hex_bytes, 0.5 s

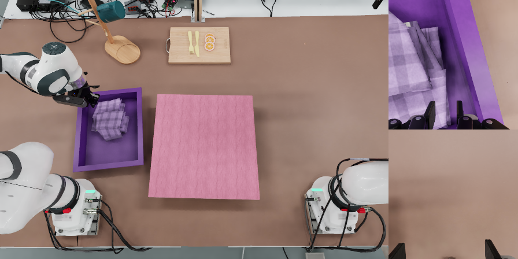R 581 531 586, 1 99 -16, 100 -1 -1, 89. L -494 958 485, -9 99 -9, -98 -7 17, 27. Camera 1038, -1 94 35, 100 1 0

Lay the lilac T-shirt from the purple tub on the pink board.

8008008008008008000177E68028F87F47E47F3B1F
